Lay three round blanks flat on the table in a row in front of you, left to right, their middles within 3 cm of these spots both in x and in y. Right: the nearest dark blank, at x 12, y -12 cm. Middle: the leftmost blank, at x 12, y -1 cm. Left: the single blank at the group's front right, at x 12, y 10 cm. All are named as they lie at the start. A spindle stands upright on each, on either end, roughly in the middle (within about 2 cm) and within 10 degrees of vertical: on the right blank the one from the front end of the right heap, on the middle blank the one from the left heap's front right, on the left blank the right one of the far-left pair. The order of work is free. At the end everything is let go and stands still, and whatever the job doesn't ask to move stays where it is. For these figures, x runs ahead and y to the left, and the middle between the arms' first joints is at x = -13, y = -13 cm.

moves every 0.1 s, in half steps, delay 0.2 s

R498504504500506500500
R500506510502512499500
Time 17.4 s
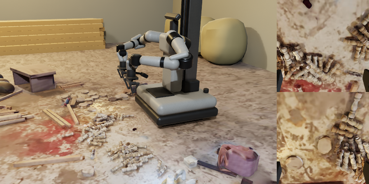C520 R470649739497600498533499405089e506586817 L488640649497600497534498406090e567582619

R495514521503528498500
R494520529502538496500e508448514
R491528539502550493500e511434515
R487532549502558493500
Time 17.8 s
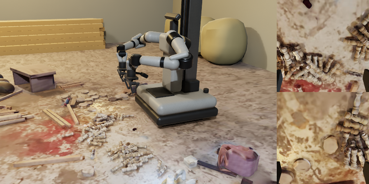C520 R467652741499600498513498401089e507582818 L488640649497600497534498406090e567582619

R481532551501562494500
R487538554501564492500
R493540552500564490500
R487538554501564492500
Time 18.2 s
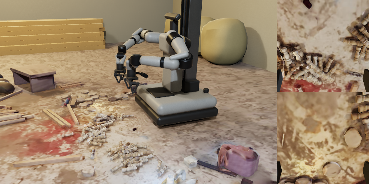C520 R463658750501600497470498405089e509572820 L488640649497600497534498406090e567582619

R484536553500564493500
R485536548497564492500
R484534546497564492500
R483534545496564495500
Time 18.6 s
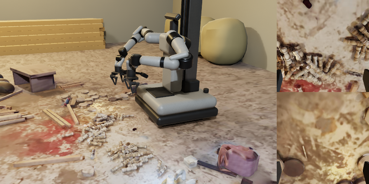C520 R459665760504600494430498429089e510569820 L488640649497600497534498406090e567582619

R483534545495564496500
R485536543494564495500
R481536546494564495500
R482538543492564496500
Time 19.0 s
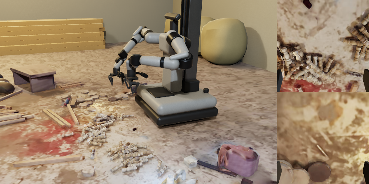C520 R455672771502599490405499468089e510570820 L488640649497600497534498406090e567582619

R483544547492564499500
R482548553492564499500
R476554562489564498500
R470558567488564501500
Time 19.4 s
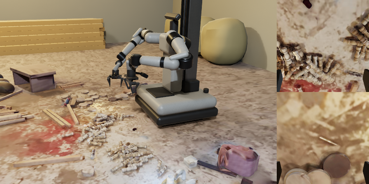C520 R449680782496599485401498514089e510574820 L488640649497600497534498406090e567582619

R468568568490560503500
R468576561488556504500
R480572537490538503500
R495566514493520500500e499556486
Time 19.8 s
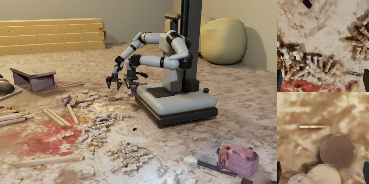C520 R443693798486598483417498556089e511584820 L488640649497600497534498406090e567582619

R498544494493508500500e498538487
R490524493495504504500
R490508493
R495502494
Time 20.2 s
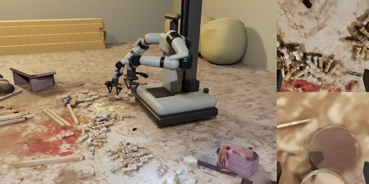C520 R443704801485597482423500564089e511593818 L488640649497600497534498406090e567582619

R498500494
R498500494
R498500494
R498500494
R499500496
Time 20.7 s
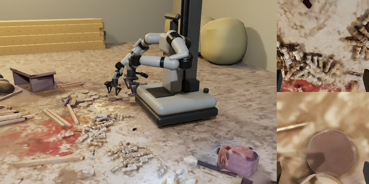C520 R442704801484597481423500564089e511594817 L488640649497600497534498406090e567582619

hold
hold
R494506502496500501500
R490512507494500502500
R492530513489500508500
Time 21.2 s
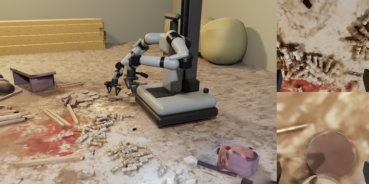C520 R441704800483596480423499564089e511595817 L488640649497600497534498406090e567582619

R497544512482500513500
R509550509483500510500
R514544502485500506500
R509530496489500505500
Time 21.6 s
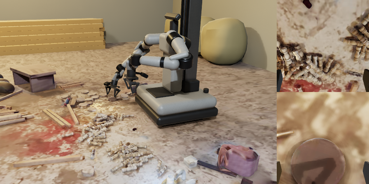C520 R439711804475592471423499564089e513601816 L488640649497600497534498406090e567582619

R504522499492500506500
R502516499494498505500
R504514499494498502500
R505510496
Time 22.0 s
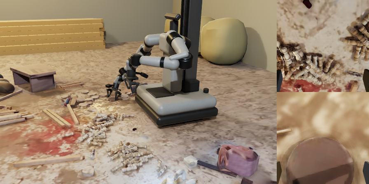C520 R439715803470589465423499564089e515607814 L488640649497600497534498406090e567582619

R503506498
R502504499498500501467
R503502500498500501467
R504502502500500500481
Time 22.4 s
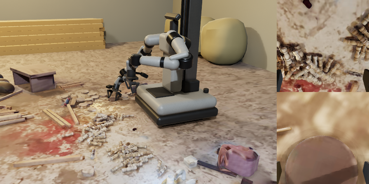C520 R440717803469588463423500564075e516609814 L488640649497600497534498406090e567582619

R504502502500500497483
R506502501500500497483
R503502500499500498483
hold
R504502502
hold
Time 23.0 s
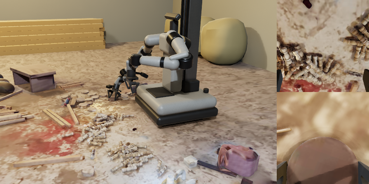C520 R440717803469588463423500564074e516609814 L488640649497600497534498406090e567582619

hold
R495498496
R490496493503500500490
R481490481
R476482470500498503490
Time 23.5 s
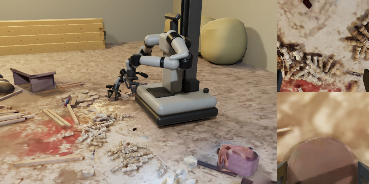C520 R440717803470588463423500564074e516609814 L488640649497600497534498406090e567582619

R477452472498490504490
R481426481500484503490
R499406468504474499490
R509398449509466499490
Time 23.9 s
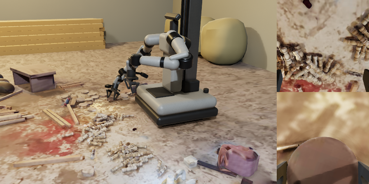C520 R438711797472587460420502560074e514603815 L488640649497600497534498406090e567582619

R527418401509462499490
R540448392513464498490
R551470376510464497490
R551476369509466499490
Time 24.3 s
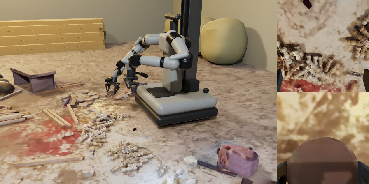C520 R443695782484591461408500539074e512590819 L488640649497600497534498406090e567582619

R548478369508462501490
R552478361504458502490
R563486365500454500490
R568490369497452500490
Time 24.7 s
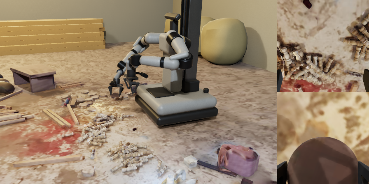C520 R454693758495594466401500513074e510592817 L488640649497600497534498406090e567582619

R572494371493446500490
R575496371490442500490
R581502377487438499490
R583504380485436496490
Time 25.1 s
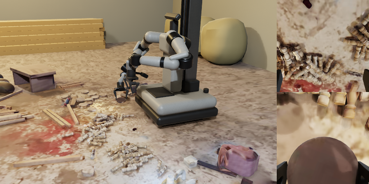C520 R470694735510594466403502476074e509600812 L488640649497600497534498406090e567582619

R582514388486436495490
R580520392489438495490e496568436
R578538396488444494490e500576426
R578556403487450492490
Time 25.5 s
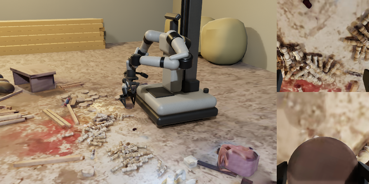C520 R487698713529590469424502435074e508611802 L488640649497600497534498406090e567582619

R556570442493468490490
R526560464494486495490
R504544482496494498490
R499530488
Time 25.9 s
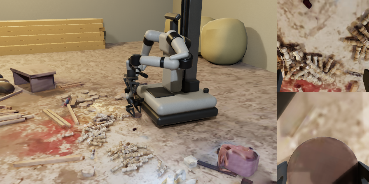C520 R499711701542586473443502418074e508622789 L488640649497600497534498406090e567582619

R501518484
R502512486
R500508490
R501510494
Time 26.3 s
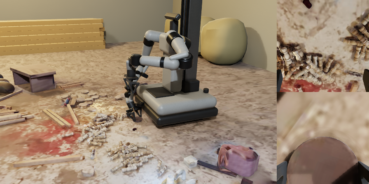C520 R499716700543586473444502417074e509625785 L488640649497600497534498406090e567582619

R500500500500500500490
R500500500
R494490499
R494490499
